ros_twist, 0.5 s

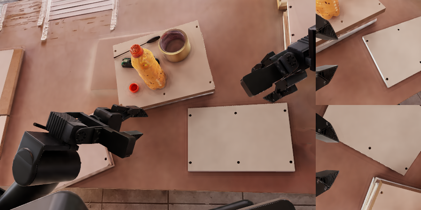R 370 -392 108, 20 26 -94, 95 18 25, 55. L 367 -39 147, 17 -40 -90, -71 59 -39, 50. Camera 76 -241 902, 39 17 -90, -24 -93 -28

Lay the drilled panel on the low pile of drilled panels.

right_twist: {linear: {x: -0.050, y: -0.026, z: -0.020}, angular: {x: -0.06, y: -0.08, z: 0.08}}
right_gripper: {position: 0.052}
left_twist: {linear: {x: -0.022, y: -0.047, z: -0.030}, angular: {x: 0.05, y: -0.04, z: -0.12}}
left_gripper: {position: 0.052}
